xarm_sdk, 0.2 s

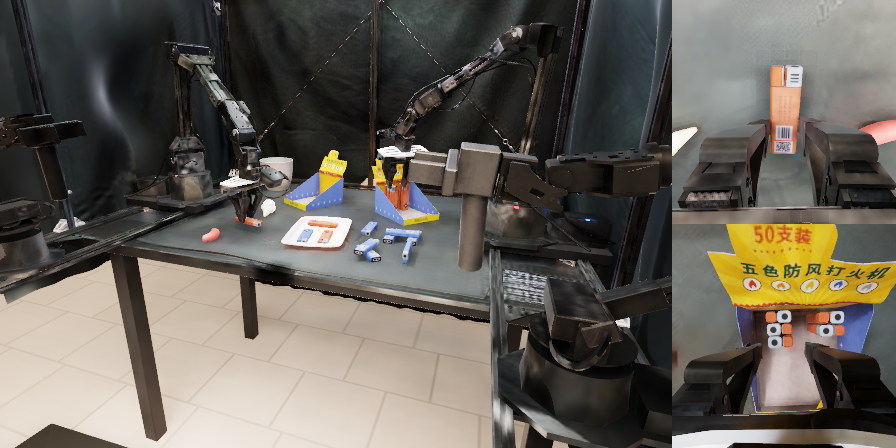R 154 -153 93, 24 23 -94, 71 -71 1, 39. L -114 196 32, 1 3 -100, -99 17 0, 24. Camera -979 -378 350, 89 33 -32, 35 -94 0
right.set_servo_cartesian([154.3, -152.5, 93.2, 179.6, -19.3, 45.3])
right.set_gripper_position(542)
left.set_servo_cartesian([-114.3, 196.5, 32.0, -179.9, 1.7, -99.9])
left.set_gripper_position(334)

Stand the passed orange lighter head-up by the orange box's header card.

right.set_servo_cartesian([136.4, -162.2, 131.2, 180.1, -20.3, 46.4])
right.set_gripper_position(649)
left.set_servo_cartesian([-110.5, 172.0, 70.7, -181.3, -4.7, -98.3])
left.set_gripper_position(6)
